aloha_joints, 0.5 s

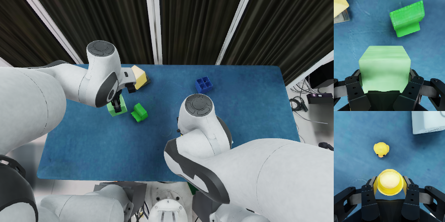R joints 16 -7 21 -161 6 154 41, 300 -29 91, -1 0 -100, -81 -59 1, 43. L joints 6 -6 -3 -152 14 142 9, 401 290 126, -7 15 -99, -89 -46 -1, 65. Camera 121 26 826, 36 5 -93, 12 -99 -1
[0.103, -0.106, -0.058, -2.656, 0.236, 2.476, 0.155, 0.77, 0.288, -0.114, 0.371, -2.804, 0.104, 2.687, 0.716, 0.51]

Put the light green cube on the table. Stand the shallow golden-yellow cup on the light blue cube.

[0.038, -0.297, -0.138, -2.890, 0.105, 2.472, -0.137, 0.30, 0.241, -0.411, 0.195, -2.936, 0.138, 2.527, 0.449, 0.04]
